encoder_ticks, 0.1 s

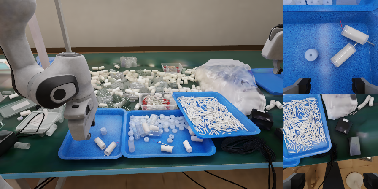R joints 1 -38 0 -159 0 120 46, 324 -391 302, -3 0 -100, 0 -100 0, 78. L joints 5 8 -29 -168 7 176 98, 284 244 62, -2 -6 -100, -99 -10 2, 56. Camera -168 14 498, 85 7 -52, 8 -100 0
2061,1616,2053,236,2050,3409,2571,78,2100,2145,1722,134,2130,4051,3167,56

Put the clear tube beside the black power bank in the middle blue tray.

2061,1616,2053,236,2050,3409,2571,78,2354,2129,1557,89,2085,4081,3322,57
